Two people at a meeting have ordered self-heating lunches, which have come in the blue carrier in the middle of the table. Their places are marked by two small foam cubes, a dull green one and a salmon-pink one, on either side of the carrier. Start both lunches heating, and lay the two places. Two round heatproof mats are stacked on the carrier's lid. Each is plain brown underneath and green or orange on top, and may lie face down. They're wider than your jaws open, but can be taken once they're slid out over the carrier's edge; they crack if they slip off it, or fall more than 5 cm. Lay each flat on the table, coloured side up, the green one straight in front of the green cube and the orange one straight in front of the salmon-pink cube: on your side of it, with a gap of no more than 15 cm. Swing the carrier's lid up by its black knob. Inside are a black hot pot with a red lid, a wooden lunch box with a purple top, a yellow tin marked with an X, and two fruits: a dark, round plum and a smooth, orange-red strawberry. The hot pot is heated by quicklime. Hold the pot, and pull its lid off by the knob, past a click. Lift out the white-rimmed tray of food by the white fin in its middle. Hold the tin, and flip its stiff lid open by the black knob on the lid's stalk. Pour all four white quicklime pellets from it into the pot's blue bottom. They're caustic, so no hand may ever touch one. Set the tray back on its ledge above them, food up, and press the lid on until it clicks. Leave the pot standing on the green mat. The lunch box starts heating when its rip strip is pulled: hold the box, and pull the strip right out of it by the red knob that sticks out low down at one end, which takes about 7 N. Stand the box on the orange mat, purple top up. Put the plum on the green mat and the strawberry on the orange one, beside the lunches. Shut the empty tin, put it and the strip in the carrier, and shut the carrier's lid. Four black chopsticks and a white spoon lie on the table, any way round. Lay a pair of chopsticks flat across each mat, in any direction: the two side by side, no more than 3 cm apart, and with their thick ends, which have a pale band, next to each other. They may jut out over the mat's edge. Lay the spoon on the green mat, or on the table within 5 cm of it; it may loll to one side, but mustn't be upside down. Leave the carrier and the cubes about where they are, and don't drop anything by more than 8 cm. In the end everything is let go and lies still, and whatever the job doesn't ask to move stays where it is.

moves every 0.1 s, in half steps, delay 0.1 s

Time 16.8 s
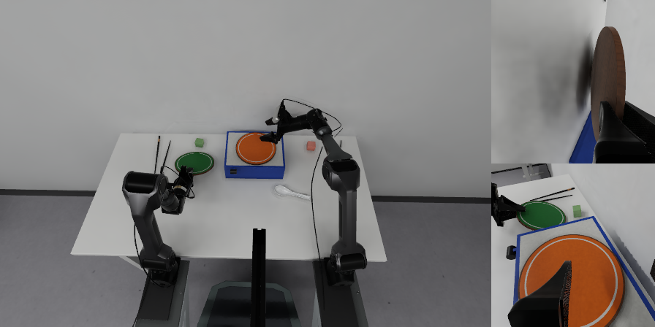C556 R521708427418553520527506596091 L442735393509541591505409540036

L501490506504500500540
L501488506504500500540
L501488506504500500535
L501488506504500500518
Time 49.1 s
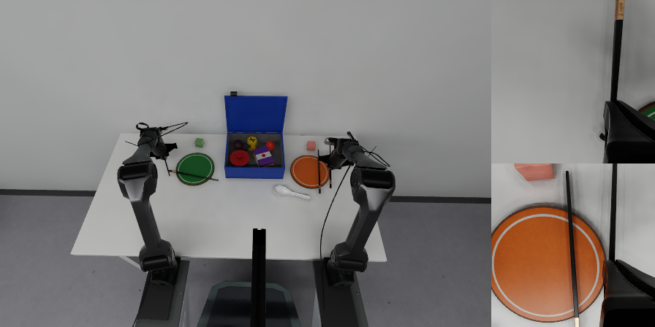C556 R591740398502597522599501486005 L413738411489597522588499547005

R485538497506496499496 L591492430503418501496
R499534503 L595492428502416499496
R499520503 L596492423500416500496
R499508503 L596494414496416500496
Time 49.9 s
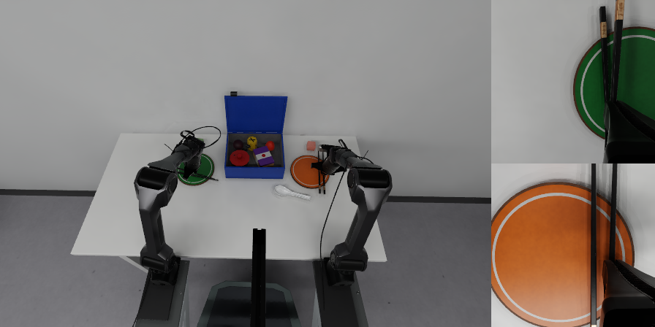C556 R589746398502597525599501487005 L446738391477597509527497596005

L493552481496490505496
L489548490496496505496
L491530493
L490516494
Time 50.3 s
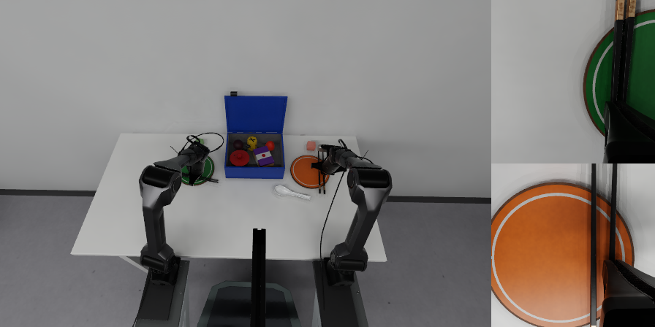C556 R589746398503597525599500488005 L446745390476597507523498597005

L488508491
L489506490
L489504490
L489504490
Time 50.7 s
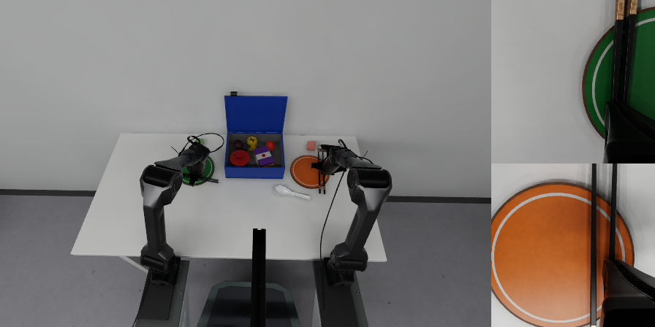C556 R589746398503597525599500488005 L446746390476597507523499597005

L490504492
L494502494
L495502496
L498502497
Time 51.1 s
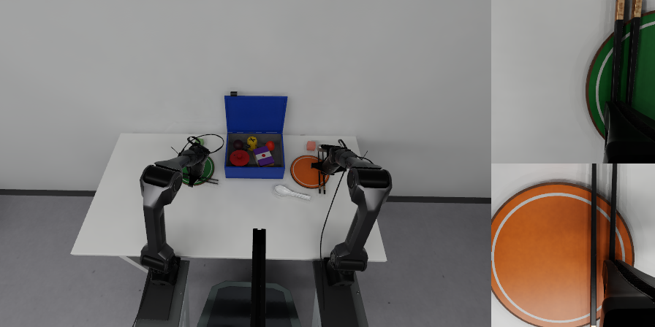C556 R589746398503597525599500488005 L445746389475597507523499597005

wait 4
R500500500500500500514 L499500498500500500514
R500500500500500500510 L499500498500500500510
R500500500498500501506 L499500498500500500506
hold
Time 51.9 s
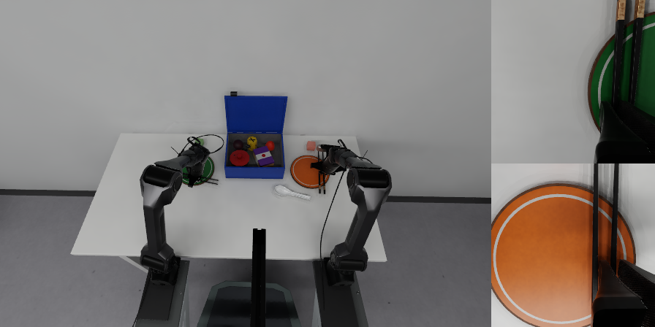C556 R589746398503597526599500488014 L445746389474596506523500597015

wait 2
R501494497 L503492501
R501488495 L503486501
R500474493 L506468499
R500462493 L509450499
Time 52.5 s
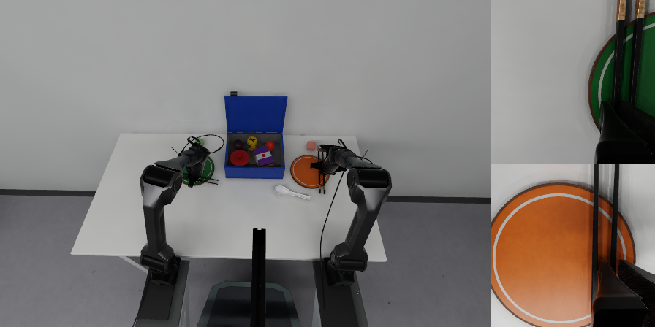C556 R589746397503597525599500489014 L444746388474596505522501597014

R500430484 L525428499499512498500
R501402481506500499500 L541412499499522494500
R498392450513498499500 L564428495494546490500
R495400417516496500500 L582452489490566487500
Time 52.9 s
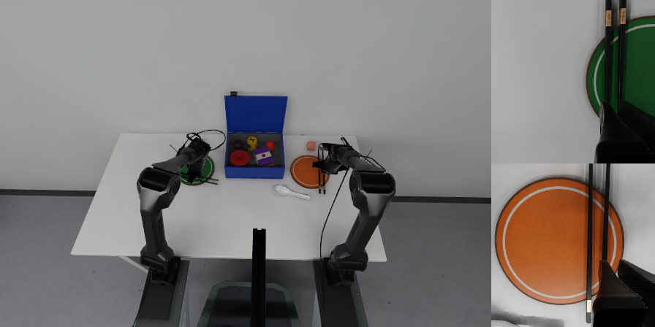C556 R589735393503597524599500489014 L449735388475597506532502595014

R493414386521496500500 L594472487489580485500
R494422376525496499500 L600478488491586484500
R494426387534496499500 L602476491494588485500
R495430401538496498500 L603476493497590483500
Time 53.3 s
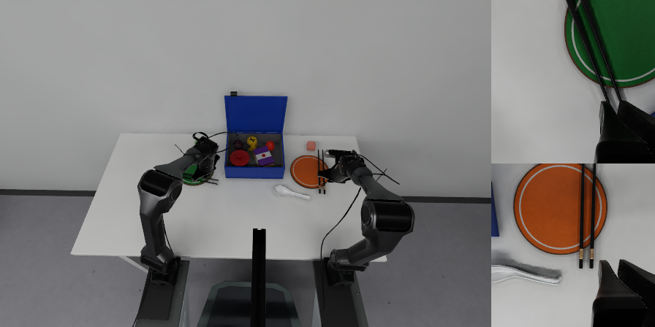C556 R588723372503594534600499492014 L462733384485599507570505571014

R495440424538498498500 L605476494499590482500
R497448439536498498500 L605476494501590481500
R497460460531500498500 L609476496502590480500
R497466472527500498500 L609478496505592481500
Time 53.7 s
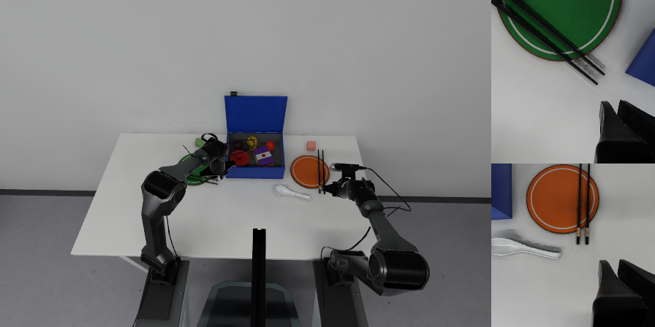C556 R588716360504587549600499493014 L477731381497600507596501529014

R499476487519500501500 L610482498507592480500
R499482498513500502500 L611486495508590482500
R500486504510500501500 L612488493509590481500
R499486505510500501500 L612488493511590480500
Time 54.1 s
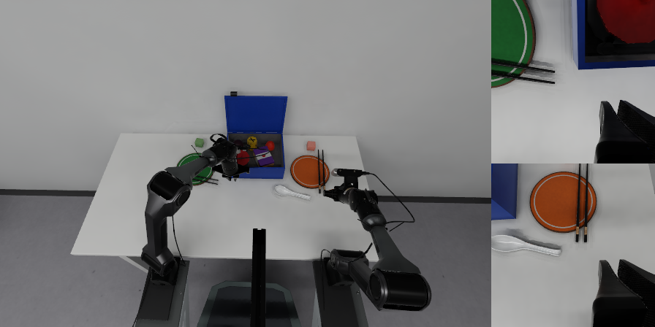C556 R588715357504584553600499494014 L492729379509599506598492480014

R499486505507502500500 L612490490514590480500
R499486505507502500500 L612490490516590479500
R499488505505502501500 L613492487517590478500
R500490504 L613494487517588478500
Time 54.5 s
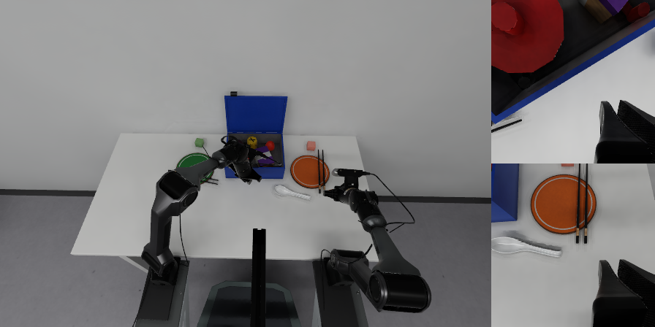C556 R588714358504583555600500493014 L508730377521598503575486435014

R499494503 L614496489521588476500
R498496504 L614496489523588475500
L614494489526586473500
L616494488528584472500
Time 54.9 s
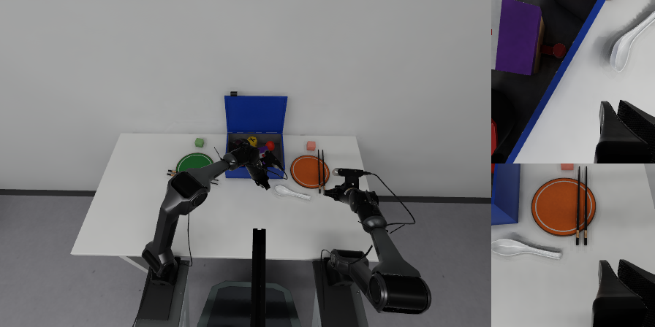C556 R588713358504583556600500492014 L524732374531595498534487407014

L611492488529580474500
L610492489530576473500
L594490491527566475500
L585490492525558476500
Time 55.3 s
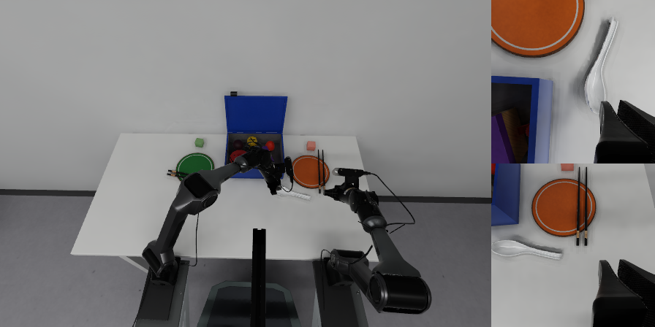C556 R588713358504583556600500492014 L539733372541591495491498400014

L569488495520544479500
L558486496517534481500
L539486500513520486500
L527484503507510489500
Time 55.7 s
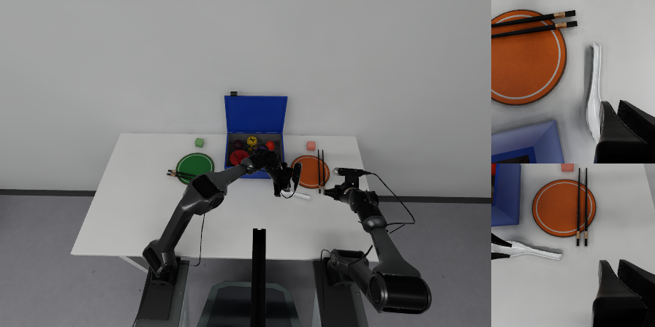C556 R588713358504583556600500492014 L546734371546589492470507405014

L521484504504502491500
L518484503504500491500
L518484503502500492500
L517484502502500492500
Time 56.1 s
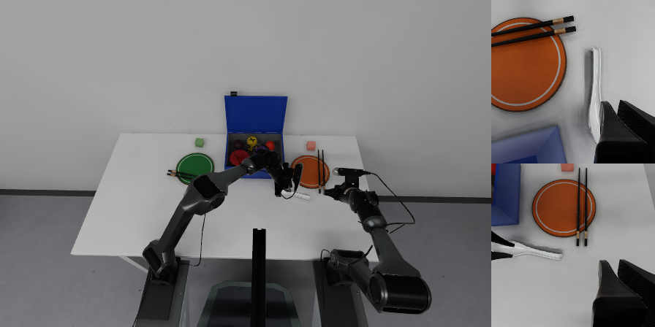C556 R588713358504583556600500492014 L547734371547588493470509405014

L513486502503500494500
L510492501
L505494501
L501494502
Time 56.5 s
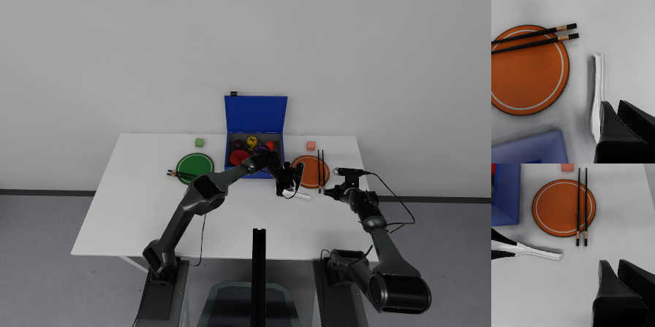C556 R588713358504583556600500492014 L549733371549587494470510405014

L500496500
hold
hold
hold
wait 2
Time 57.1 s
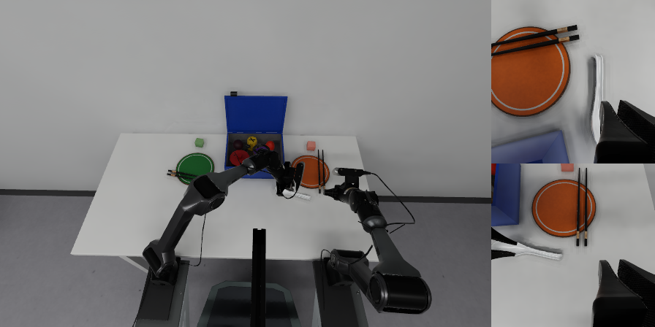C556 R588713358504583556600500492014 L549732371550587494470511405014

hold
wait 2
L509524499498500501518
L521546500498500501518
L528560500498500501510
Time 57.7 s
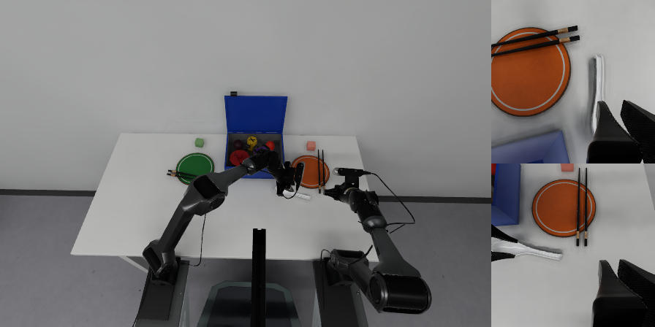C556 R588713358504583556600500492014 L550734371550587494470511405031

L530564499
L525552499
L522542501
L519536501
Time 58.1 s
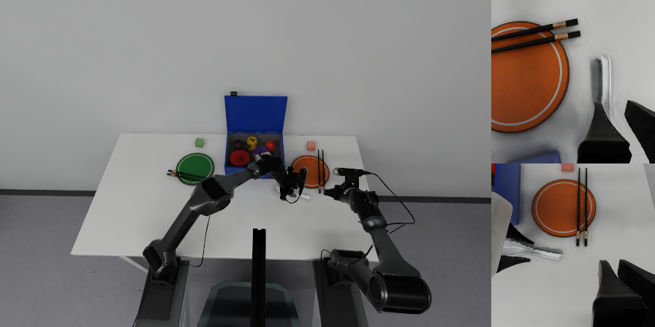C556 R588713358504583556600500492014 L554742371549587494470510405032

L517536502
L512526500
L507518500
L504510500
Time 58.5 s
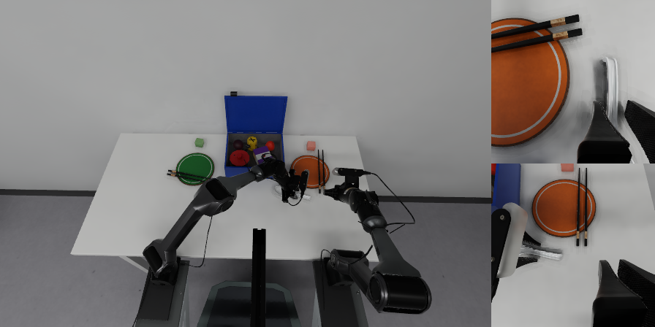C556 R588713358504583556600500492014 L555746371549587494470510405032

L503506501
L503506501
L503506501
L502506499
L501504497
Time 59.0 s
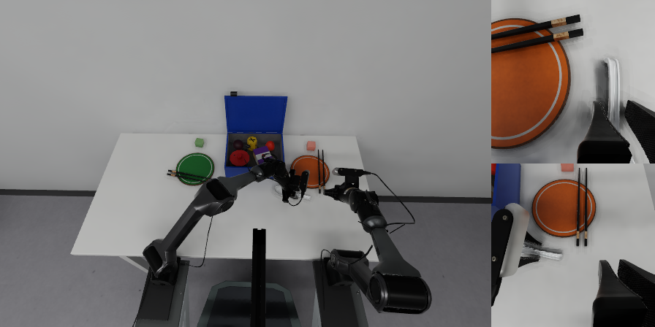C556 R588713358504583556600500492014 L556747371549587494470511405032

L500502500
hold
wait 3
L500500500500500500468
L499500498500500500468
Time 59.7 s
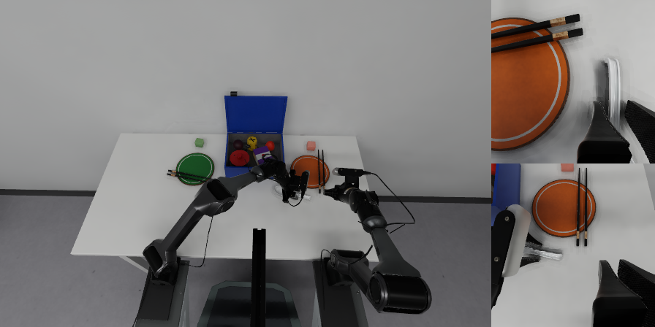C556 R588713358504583556600500492014 L556747371549587494470510405018

L498500501500500500482
L498500501500500500488
L499500498500500500488
L499500498500500500488
L496466500
L490432499
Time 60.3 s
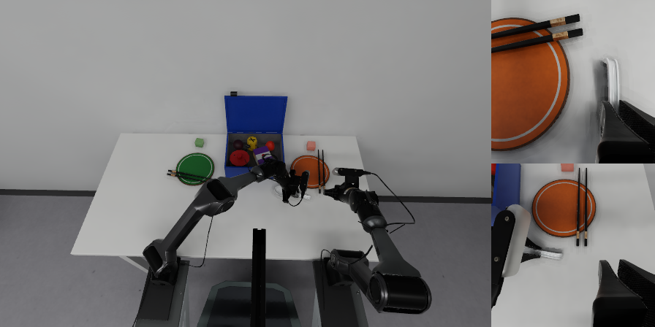C556 R588713358504583556600500492014 L556747371549587494470510405013

L450420502500494500490
L411422506498490501490
L373440512498482501490
L353452519498478501490
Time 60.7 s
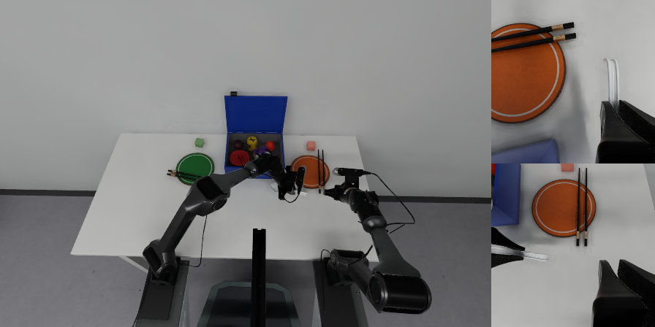C556 R588713358504583556600500492014 L545735370549587494474508404013

L346454518500476500490
L348454517500474500490
L347454516500472500490
L347454516499470498490
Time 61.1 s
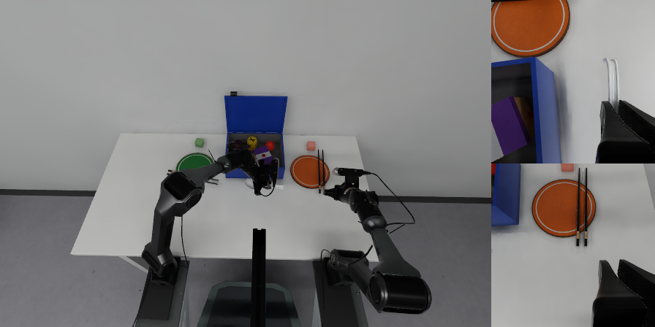C556 R588713358504583556600500492014 L519727372549587500488506401013

L346454514499468498490
L347456511499466498490
L345462521497462499490
L347468527497460499490
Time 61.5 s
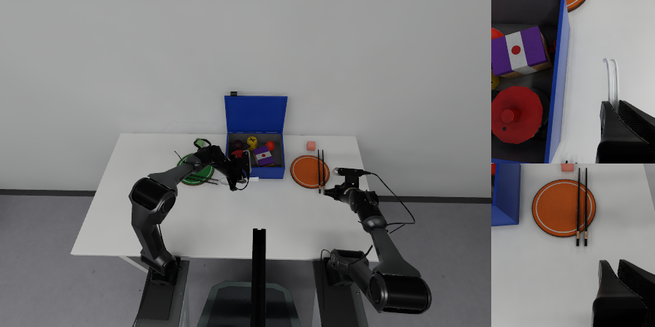C556 R588713358504583556600500492014 L494720375549587510509507401013

L350486544496456500490
L355502557496454500490
L368524575495456499490
L377536586495458499490
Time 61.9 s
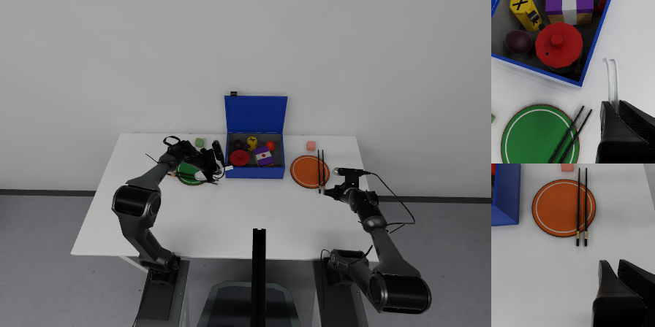C556 R588713358504583556600500492014 L469718385544587522535506406013

L386546599495460499490
L390546609496462498490
L388544614499464498490
L388544614499464498490
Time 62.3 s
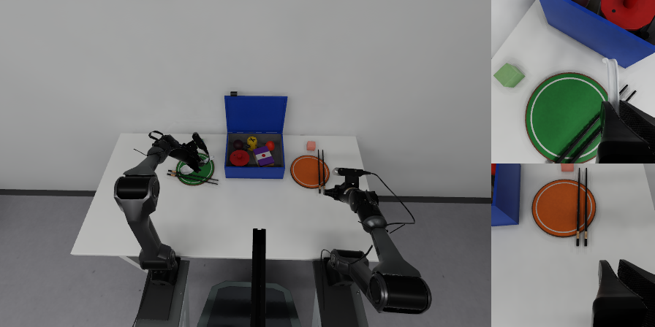C556 R588713358504583556600500492014 L451726401540587528554502416013

L388544614499466498490
L389544611498468497490
L396548600496472498490
L404552589495478499490
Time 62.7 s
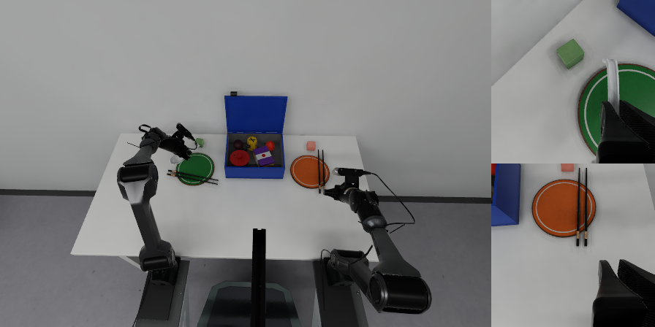C556 R588713358504583556600500492014 L433734421535586536569502427013

L438562553495486499490
L466568522496494500490
L488560503
L497546502
